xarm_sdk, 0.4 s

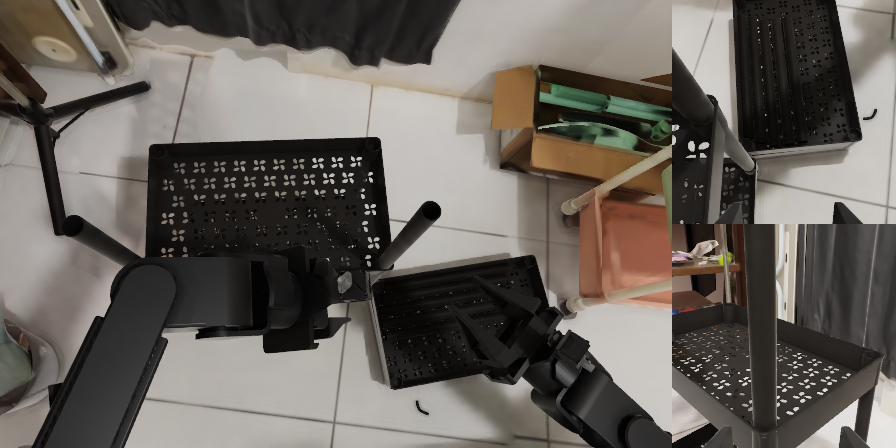R 454 46 388, 71 70 5, 70 -71 1, 42. L 458 198 388, 0 -69 -72, -100 1 0, 35. Camera 396 250 946, 27 -10 -96, -8 -99 8
right.set_servo_cartesian([454.3, 45.5, 387.6, 6.5, -87.0, -142.1])
right.set_gripper_position(355)
left.set_servo_cartesian([457.6, 197.5, 388.3, -179.9, -43.7, -90.5])
left.set_gripper_position(294)

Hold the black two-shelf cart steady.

right.set_servo_cartesian([452.0, 42.6, 403.7, 1.2, -85.4, -136.6])
right.set_gripper_position(361)
left.set_servo_cartesian([456.6, 197.2, 387.5, -180.0, -43.6, -90.5])
left.set_gripper_position(306)
